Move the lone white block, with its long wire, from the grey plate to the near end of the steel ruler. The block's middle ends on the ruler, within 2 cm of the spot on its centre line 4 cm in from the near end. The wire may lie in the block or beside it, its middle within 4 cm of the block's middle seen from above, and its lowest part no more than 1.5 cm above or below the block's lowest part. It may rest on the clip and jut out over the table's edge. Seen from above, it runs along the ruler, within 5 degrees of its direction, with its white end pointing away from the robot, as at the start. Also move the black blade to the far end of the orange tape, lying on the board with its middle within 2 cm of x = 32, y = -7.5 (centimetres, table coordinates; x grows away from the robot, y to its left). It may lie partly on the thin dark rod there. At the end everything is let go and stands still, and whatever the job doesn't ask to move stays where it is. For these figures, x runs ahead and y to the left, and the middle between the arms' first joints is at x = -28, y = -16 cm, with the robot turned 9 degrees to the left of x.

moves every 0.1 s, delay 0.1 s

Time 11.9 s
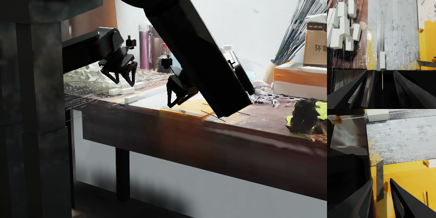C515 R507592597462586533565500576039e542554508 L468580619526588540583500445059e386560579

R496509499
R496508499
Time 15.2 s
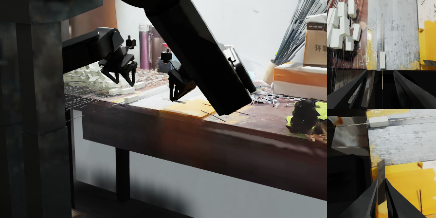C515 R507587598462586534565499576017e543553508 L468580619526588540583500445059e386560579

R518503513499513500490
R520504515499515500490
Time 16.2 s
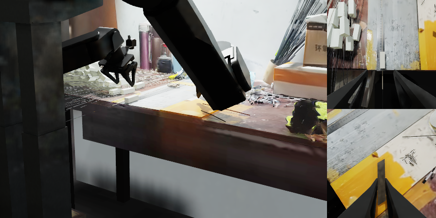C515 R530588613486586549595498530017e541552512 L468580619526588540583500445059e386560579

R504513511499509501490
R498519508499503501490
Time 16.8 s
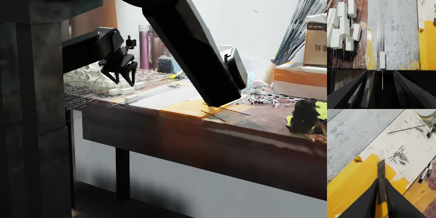C515 R535593617492586550598500517017e539552514 L468580619526588540583500445059e386560579

R492504502499499500509
R492504502
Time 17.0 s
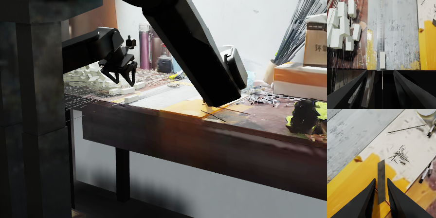C515 R535594617492586550598500517026e539552514 L468580619526588540583500445059e386560579

R492503502
R491502502
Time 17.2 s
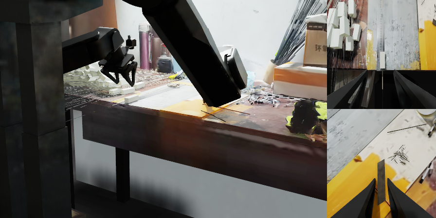C515 R535594617491586550598500517026e539552515 L468580619526588540583500445059e386560579

R493494502
R496486501
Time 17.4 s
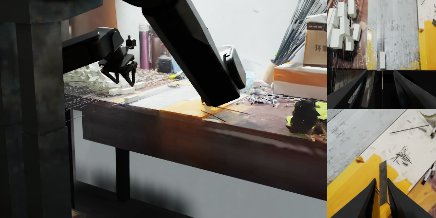C515 R534594617491587549598500518026e538552515 L468580619526588540583500445059e386560579

R501475496501500500514
R502466493502500500514
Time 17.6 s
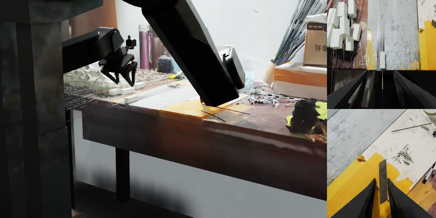C515 R533592617491588547598500519029e538552515 L468580619526588540583500445059e386560579

R506465487503500500528
R511471480502501500521
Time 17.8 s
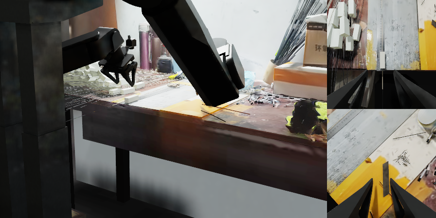C515 R530585616490587548598500520043e539552515 L468580619526588540583500445059e386560579

R514487483501502500512
R510499490e509501490
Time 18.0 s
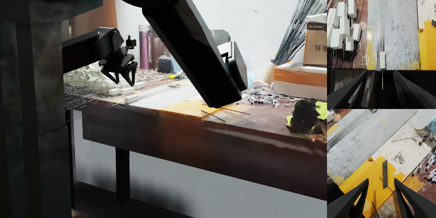C515 R532579614490587549598500520058e540552513 L468580619526588540583500445059e386560579

R505503494
R508505493
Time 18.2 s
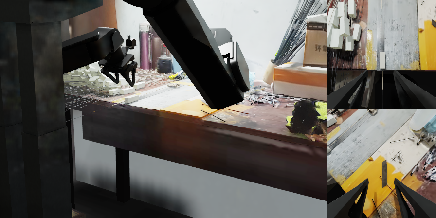C515 R532578613489586550598501520058e541553512 L468580619526588540583500445059e386560579

R509503494
R509503495
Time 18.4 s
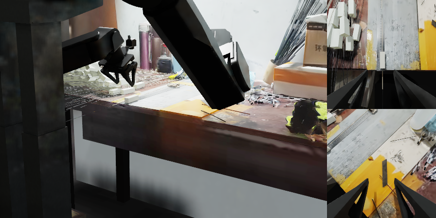C515 R532579613490586550598501519058e541552511 L468580619526588540583500445059e386560579

R507503496
R503502497
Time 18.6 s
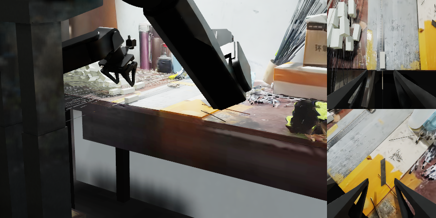C515 R534579612491586550598500519058e542552511 L468580619526588540583500445059e386560579

R500502499
R500502499
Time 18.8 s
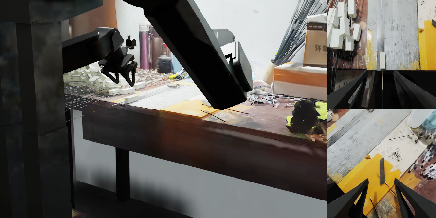C515 R534579612491586550598500519058e542552511 L468580619526588540583500445059e386560579

hold
hold
hold
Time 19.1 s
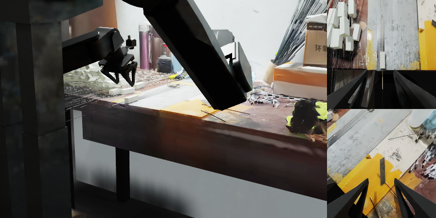C515 R534579612491586550598500519058e542552511 L468580619526588540583500445059e386560579

hold
hold
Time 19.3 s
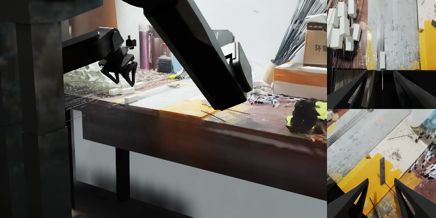C515 R534579612491586550598500519058e542552510 L468580619526588540583500445059e386560579

hold
hold
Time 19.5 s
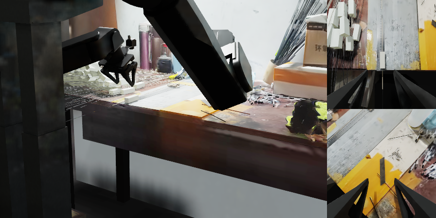C515 R534579612491586550598500519058e542552510 L468580619526588540583500445059e386560579

hold
hold
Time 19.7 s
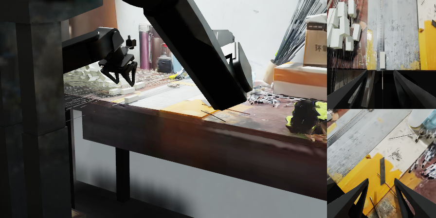C515 R534579612491586550598500519058e542552510 L468580619526588540583500445059e386560579

hold
hold
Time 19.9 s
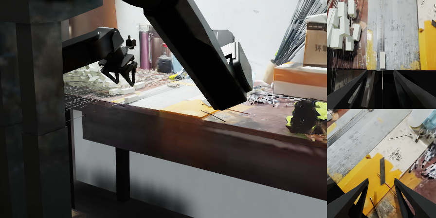C515 R534579612491586550598500519058e542552510 L468580619526588540583500445059e386560579

hold
hold
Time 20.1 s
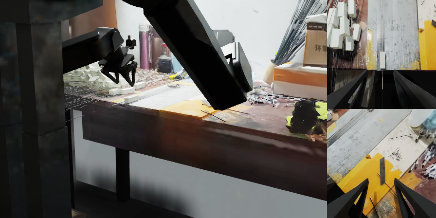C515 R534579612491586550598500519058e542552510 L468580619526588540583500445059e386560579

hold
hold
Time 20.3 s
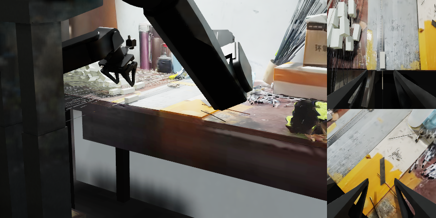C515 R534579612491586550598500519058e542552510 L468580619526588540583500445059e386560579

done
